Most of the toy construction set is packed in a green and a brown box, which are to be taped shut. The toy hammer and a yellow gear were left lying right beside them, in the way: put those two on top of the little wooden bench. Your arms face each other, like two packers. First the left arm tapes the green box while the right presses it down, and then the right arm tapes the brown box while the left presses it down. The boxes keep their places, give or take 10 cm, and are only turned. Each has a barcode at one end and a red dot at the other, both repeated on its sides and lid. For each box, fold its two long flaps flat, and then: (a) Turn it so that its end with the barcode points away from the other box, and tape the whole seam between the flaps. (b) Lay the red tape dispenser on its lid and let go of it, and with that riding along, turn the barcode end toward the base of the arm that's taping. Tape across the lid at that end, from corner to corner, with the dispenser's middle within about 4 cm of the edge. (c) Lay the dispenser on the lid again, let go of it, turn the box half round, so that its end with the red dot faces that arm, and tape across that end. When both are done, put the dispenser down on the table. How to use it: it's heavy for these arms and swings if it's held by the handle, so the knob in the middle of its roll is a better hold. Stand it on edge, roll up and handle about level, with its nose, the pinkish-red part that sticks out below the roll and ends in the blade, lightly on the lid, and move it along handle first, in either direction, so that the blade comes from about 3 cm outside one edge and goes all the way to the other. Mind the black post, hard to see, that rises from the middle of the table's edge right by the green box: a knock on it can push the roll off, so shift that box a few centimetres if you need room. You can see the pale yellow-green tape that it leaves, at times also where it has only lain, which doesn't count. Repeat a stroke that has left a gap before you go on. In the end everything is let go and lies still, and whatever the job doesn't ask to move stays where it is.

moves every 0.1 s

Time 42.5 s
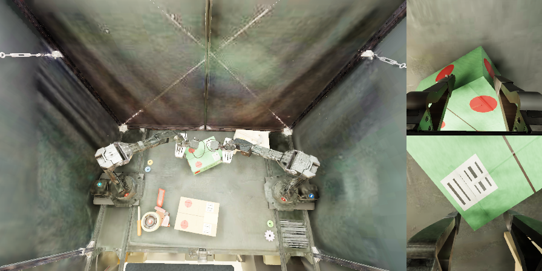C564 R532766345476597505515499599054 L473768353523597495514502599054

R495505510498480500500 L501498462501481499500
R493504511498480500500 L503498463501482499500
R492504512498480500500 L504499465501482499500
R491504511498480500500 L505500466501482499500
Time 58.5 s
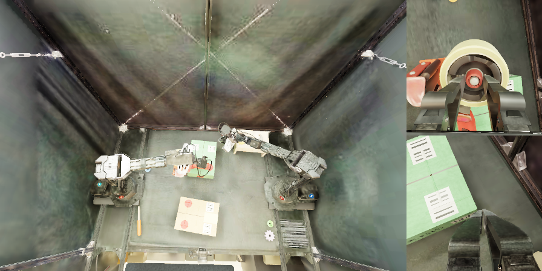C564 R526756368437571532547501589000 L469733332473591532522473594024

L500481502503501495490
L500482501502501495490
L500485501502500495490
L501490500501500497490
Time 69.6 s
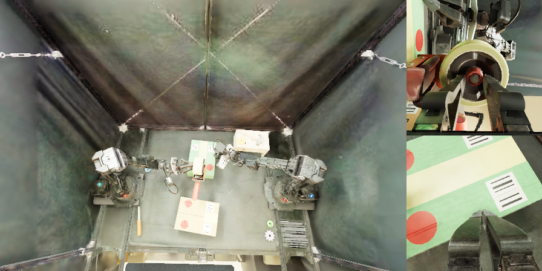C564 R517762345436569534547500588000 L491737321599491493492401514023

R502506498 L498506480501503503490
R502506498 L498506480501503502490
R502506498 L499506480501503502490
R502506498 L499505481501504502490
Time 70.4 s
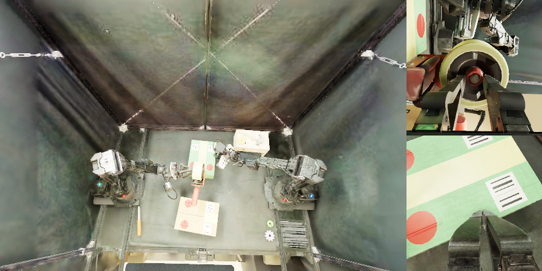C564 R517762345436569534547500588000 L490738314599492492493401514023

R502506498 L499503491501503501490
R502506498 L499503492501503501490
R503506499 L499503492501503501490
R502506498 L499503492501503501490
R502506498 L499503493501503501490
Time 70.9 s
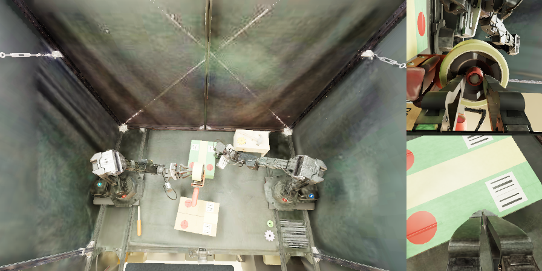C564 R517762345436569534547500588000 L490738313599493491494401513023

R502506498 L500502495
R502506498
R502506498
R502506498
R502506498
R502506498
R502506498
R502501498 L500491500
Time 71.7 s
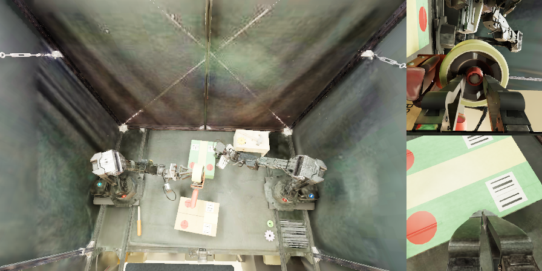C564 R517762345436569534547500588000 L490738312599494489495401513023

R502496498 L500482500
R505490494497500497514 L501472500504498500490
R507484492497500497507 L501467501510497501490
R511480485495500497513 L503468504515494503490
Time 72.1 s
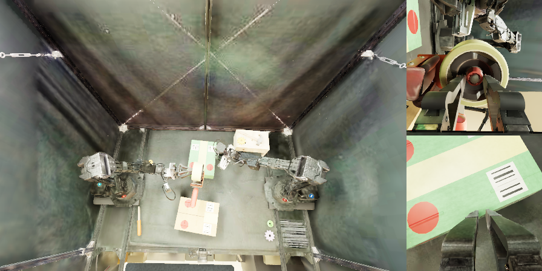C564 R520762344440573532548501588008 L489733313600497491498400509023

R513477479494501497508 L505469505519493504490
R517480475493501495518 L508472509520492505490
R520486473493501494513 L510473512519491506490
R520490473494500493518 L513477517518491509490
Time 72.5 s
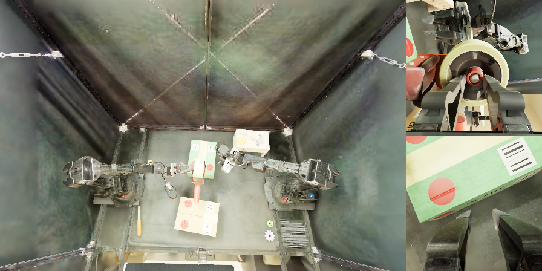C564 R527758334447581525549505587029 L491726316600509501509402482023

R521492473494500492512 L515479519516491510490
R521493474495500491518 L516482521515491512490
R521493474495500491513 L516484522514492513490
R520494474495500490512 L517486522513493515490
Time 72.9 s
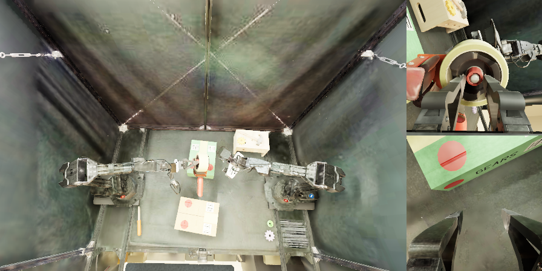C564 R535758324458589518550506586050 L496724323596525514529410467023

R520494475496500490506 L517485522513493515490
R520494475497499490500 L517487521512495517490
R519493476498499490500 L518490521510495518490
R518494477498499489500 L519491522509497520490
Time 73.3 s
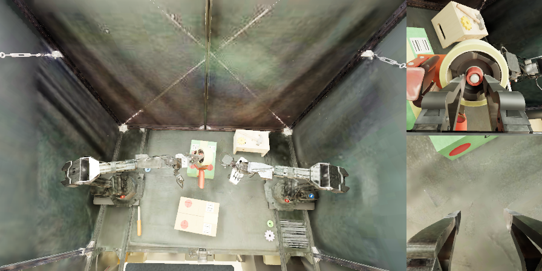C564 R543758314472595513550503586054 L500723331586544525550425457023

R517494478499499490500 L519491522507498520490
R509492487500499494500 L518492521503498520490
R502491494 L517492523504498520490
R497492500 L516495525504499521490
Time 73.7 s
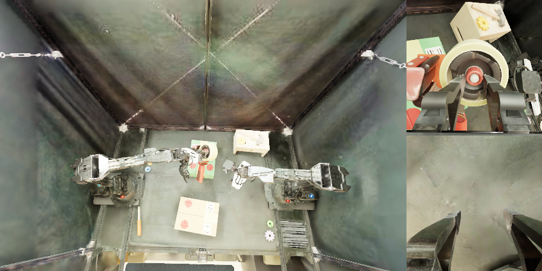C564 R547759309481598512549499587054 L506723337572564529568444453023

R495491501 L515497525503500521490
R495492502 L513502523501502522490
R495492502 L510505519500503522490
R495492502 L507509514498504521490
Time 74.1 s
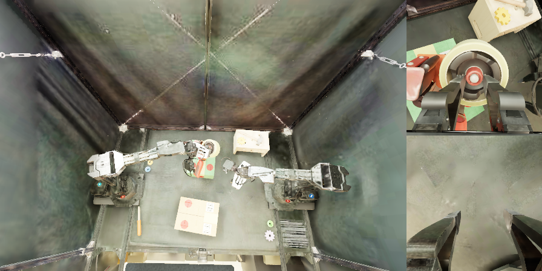C564 R547758309481598512549499587054 L509726342555579527579463451023

R495492502 L505510511497505520490
R495493502 L503511508496507520490
R497495502 L501512506496508520490
R498498501 L499513504495509519490
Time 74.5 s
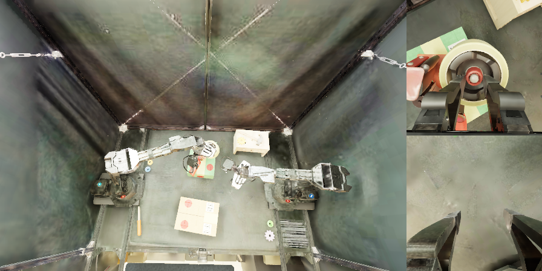C564 R546757309480597512549499587054 L511734344534592519582481446023

L498513503495510519490
L498514503494511518490
L498514503495511517490
L497507504496508511490
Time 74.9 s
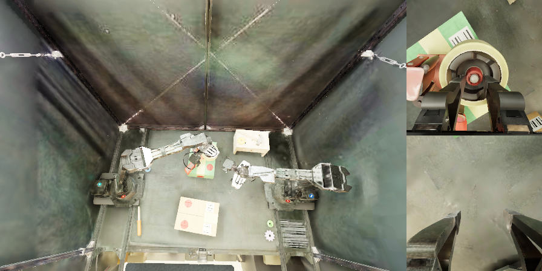C564 R546756309479597512549500587054 L511743344512599508577496436023

L497504503496506508490
L497502503496506507490
L497503503496505507490
L497499503497504505490
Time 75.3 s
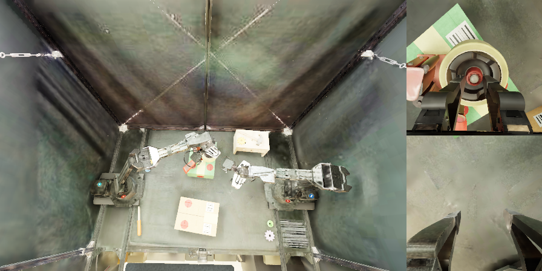C564 R546756309479597512550500587054 L511747344503600502573499432023

L497497503498502503490
L497497503498501502490
L497498503
L497498503498501501490
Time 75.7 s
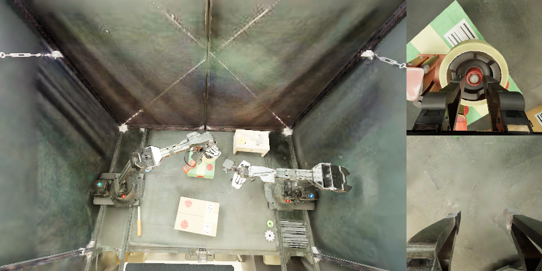C564 R546756309479597512550500587054 L511749344501600500573499431023

L497497503
L497499503
L498500502
L497500503500501501519
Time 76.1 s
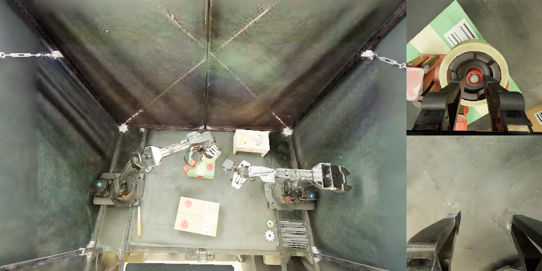C564 R546756309479597512550500587054 L511749344501600499573499431024

L497499503500501501519
L497499502500501501516
L496498502
L496498502
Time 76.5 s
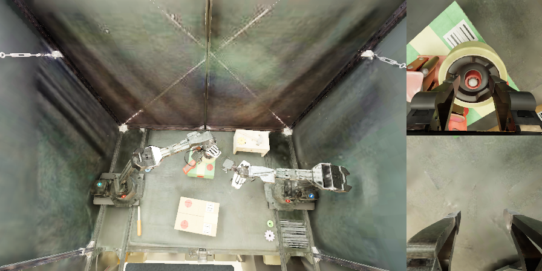C564 R546756309479597512550500587054 L511749344501600499572499431040

L496498502
L498498502
L499498502
hold
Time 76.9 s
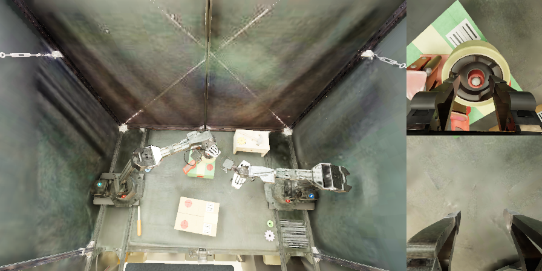C564 R546756309479597512549500587054 L510749344500600499572499431040

hold
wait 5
R498500501 L499492500
R494500501 L498485501
R489499502 L494482505498493500500
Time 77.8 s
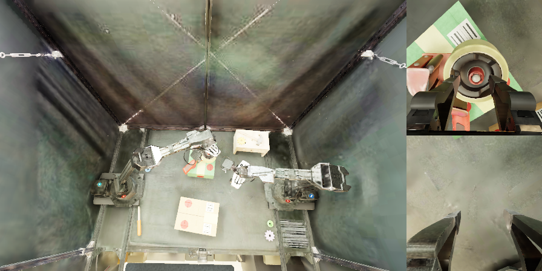C564 R545757310479597512549499587054 L510746345500600499573499431040

R486499502 L490481509496486500500
R485499502 L487486512495481499500
R485500502 L485491514494479498500
R484499502 L484493514494479498505
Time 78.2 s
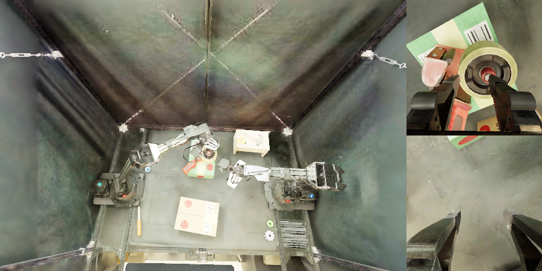C564 R540757311480597512550499587054 L506743350501600493586495449041

R484499502 L482494512494479498505
R484499503 L481496512494479499505
R484499503 L482498512494479499500
R484499502 L482498511493478499500
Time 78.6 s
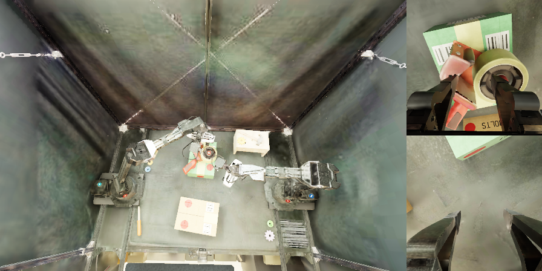C564 R535757312480597512550499587054 L500743355504599487596492474046

R484498502 L482499512493478498500
R485499502 L482498512493478498505
R485499502 L482499511494479498505
R484500502 L482499511494479499500
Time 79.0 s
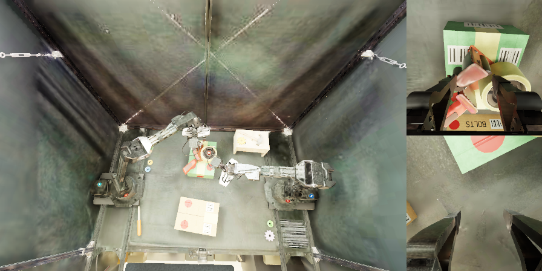C564 R530757313480597512550499587054 L495743360509598483599490497049

R485500502 L482499511494479498500
R485501502 L482499511493478498500
R486502503 L482500512493478498500
R486504503 L483502511493478498505
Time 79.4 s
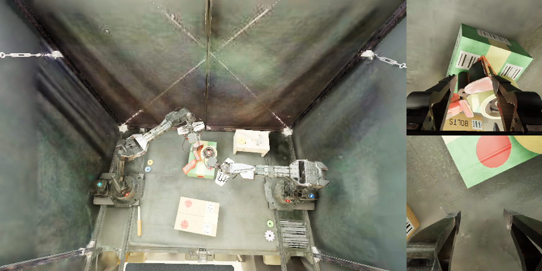C564 R526759313480597512550499587054 L489744365515597479597490524049

R486505503 L484503510493478498505
R488505503 L485507509493478499500
R490505503 L486510508493478499500
R492504503 L490514505494479498500
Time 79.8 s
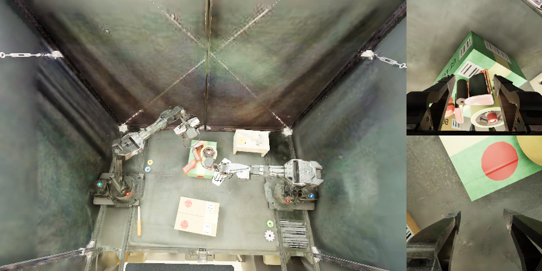C564 R522762314480597512549499587054 L483748371523595477585492552053

R494504503 L492516503494478498500
R496504503 L496518500493478498500
R496504504 L498520498493478498500
R497503504 L500520496493478498500
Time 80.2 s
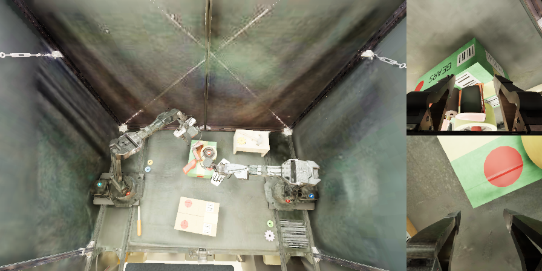C564 R520764314480597512549499587054 L482754372529593478570495571053

R497504504 L501520495493478498500
R498503503 L502519494495484498500
R499503503 L502517495497489498500
R500502503 L501514495498492499500
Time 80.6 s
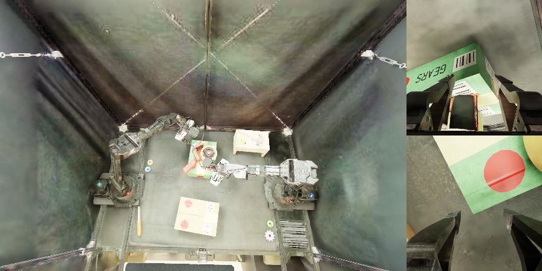C564 R520766315480597512549500587054 L482761371534592479555499584053

R500501503 L501511495498494499500
R501501502 L500510495498496500500
R501501502 L501510494
R501501502 L501511494
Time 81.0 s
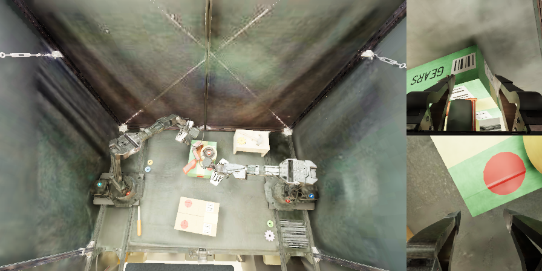C564 R519767315479597512550500587054 L482763372536591481550498586053

R501501502 L501513493
R501501502 L501514493
R502500501 L500512493
R502499501 L500509493
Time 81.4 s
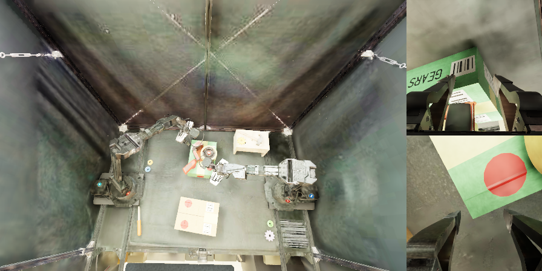C564 R519767316479597512550500587054 L482765372536591481549498587053

R502499501 L500507493
R502499501 L500507493
R502499501 L500507493
R502499500 L501505494
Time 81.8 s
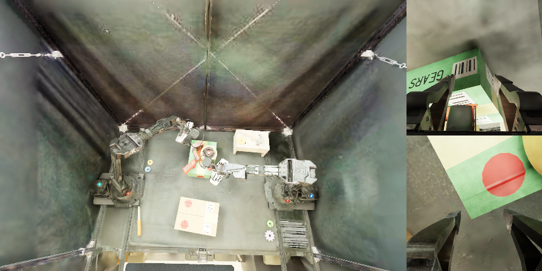C564 R519768316479597512550500587054 L482766371536591480549499587053

R501498500 L501504496
R500498500 L501502498
R500498500
R500497500
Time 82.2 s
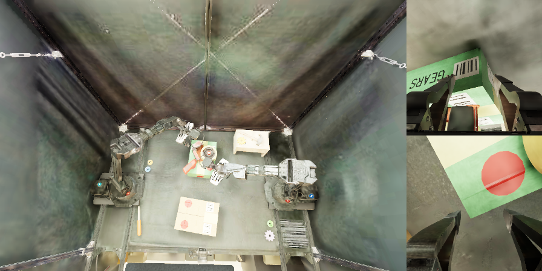C564 R519768316480597512550499587054 L482767370536591480549500587053

R500498499
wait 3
R497500503 L502499497
R494500507 L504499493
R496500512499496500500 L503500488500496499500
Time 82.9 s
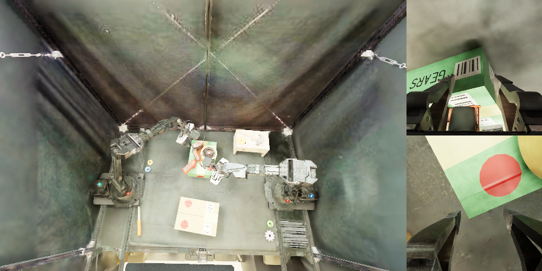C564 R519767317479597512548499588054 L483768369535591479549501587053

R498501514499492499500 L501498485500491499500
R504503516499486499500 L495494485501485499500
R509503516499482499500 L490492483501481499500
R513503520499481500500 L489493479501480499500
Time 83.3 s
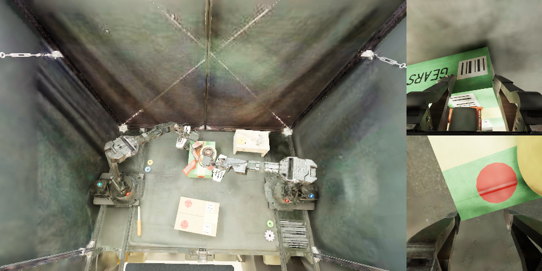C564 R520767321478597507528500596055 L480768364539591487530501595054

R516502522499482500500 L489494477501480499500
R515501524500482500500 L491495475500480499500
R515502524500482500500 L492496475500480499500
R514501525499482500500 L495496473501481499500
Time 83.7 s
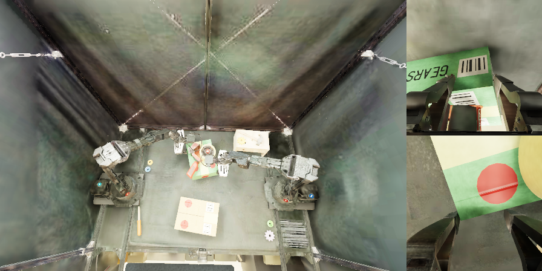C564 R524767326477597501504500600055 L475768360541591497505501600054

R513502526499482500500 L496497471501482500500
R511502527499482500500 L497497470501482500500
R506501526499482501500 L498498470501482500500
R503502526499482500500 L500498470501482499500
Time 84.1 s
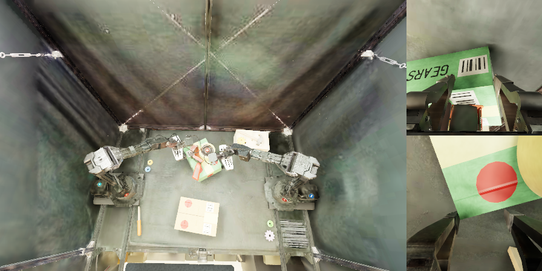C564 R529767334478597494474500597055 L472767351539591510473502596055

R501502526499482500500 L501499471501483499500
R498502527499481501500 L503499470501483500500
R497501528499481501500 L504499470501483500500
R495502527499481501500 L506499470501484500500
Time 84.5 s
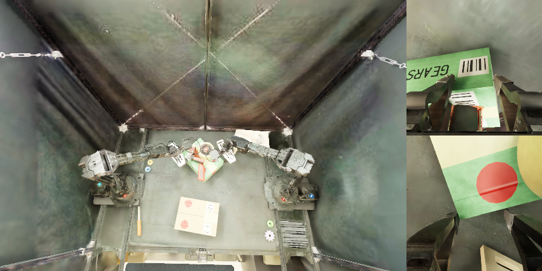C564 R530767341480597489452500588056 L471768344535592518449502586055

R493502527499481501500 L508498470502484500500
R491501525499481501500 L510498471502484500500
R489502524499481501500 L511498472502484500500
R487502522499480501500 L513499473502484500500
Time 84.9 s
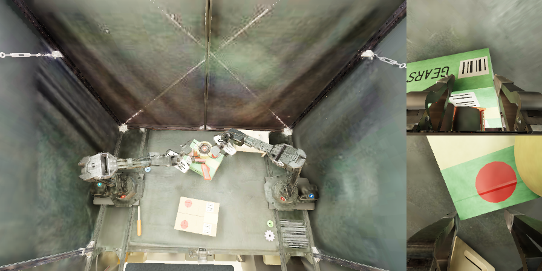C564 R529767350484597484428500570056 L472768334527592528426501567055

R486502521499479500500 L516498476502483500500
R485502520499479500500 L518498477502483500500
R484502520499479500500 L521497477501483500500
R483502518499479501500 L522497479502482500500
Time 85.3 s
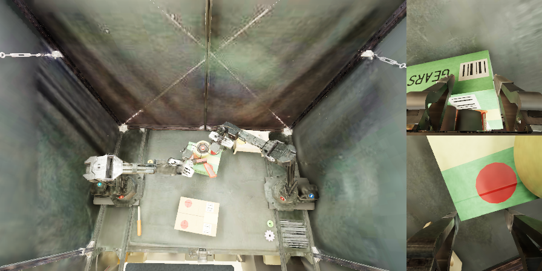C564 R526767358490597480412501548056 L475768326517593534411500546055

R482502517499479501500 L523497481502481499500
R480502514499479501500 L524496483502481499500
R479503512499479500500 L525496485502481499500
R478503511499478500500 L526496487502481499500
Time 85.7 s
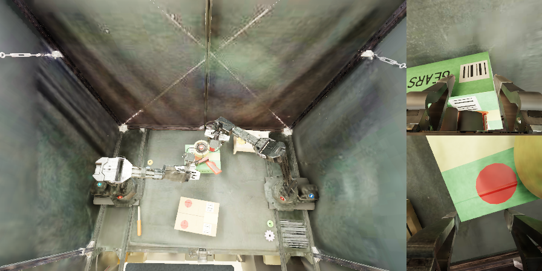C564 R521767365495597478403501524056 L480768320506592538402498520055

R477502508500479501500 L525496488501482499500
R481502501500485501500 L520495492501488499500
R481502498500487502500 L518495494501490499500
R482502497500488502500 L516496496502490499500
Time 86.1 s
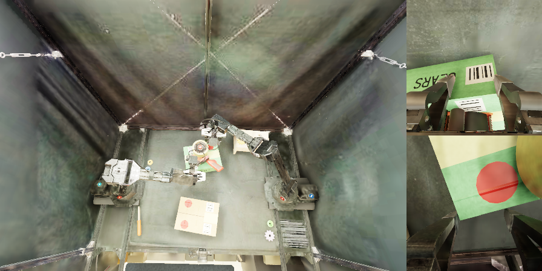C564 R517767369498598478400500506056 L486768316500592538400498504055

R482501497501488502500 L514497498502490499500
R487501496500493501500 L508497499502495499500
R492501495 L504497500502500499500
R496501495499500500500 L501496499501503499500
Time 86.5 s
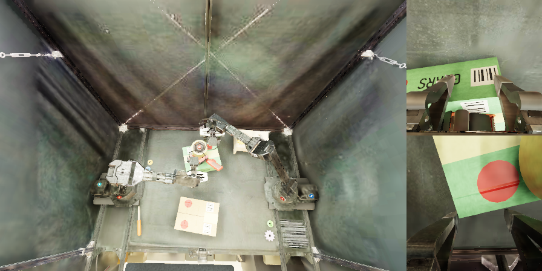C564 R515767370499598479400499500056 L487768315498592539400499498055

R498501497498502500500 L498497499502505499500
R501501498498504500500 L495496499502505499500
R501501498498504500500 L496494500502505499500
R500501497 L499494502502503499500
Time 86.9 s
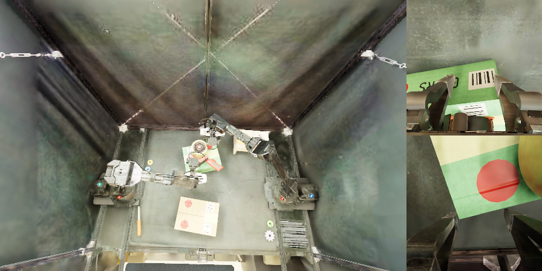C564 R515768370498598479400499503055 L486769313499592538400499501055

R500499498 L500494503
R500499497 L501495503
R500499497 L501495503
R500499498 L501495503
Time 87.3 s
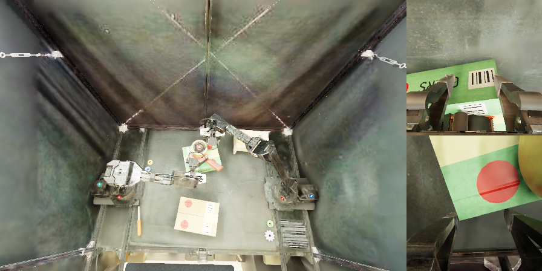C564 R515768370498598478400499503055 L486769314500592539400499502055

L501495503
R499498498 L500497502
L500498501
hold
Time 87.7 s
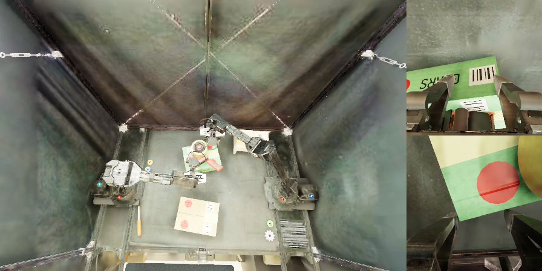C564 R515768369498597477400499504055 L486767314501592540400499503055

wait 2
R500491501 L499494500
R501483502 L499487500
R501477503500503501500 L500478499
R500473505501507502500 L502472498499498499500
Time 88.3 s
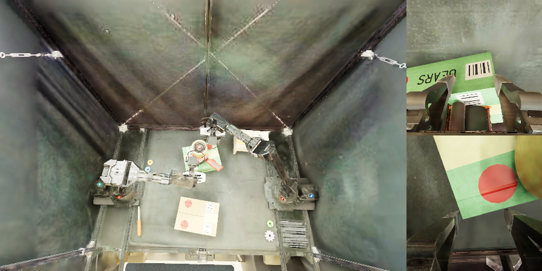C564 R516764368499597476400500506055 L484764314499592540400498503055

R501477506501513503500 L505471497497495497500
R501482506500518504500 L505472498495492496500
R502487506499521504500 L505473499495491496500
R502491504499521504500 L505473501495490496500
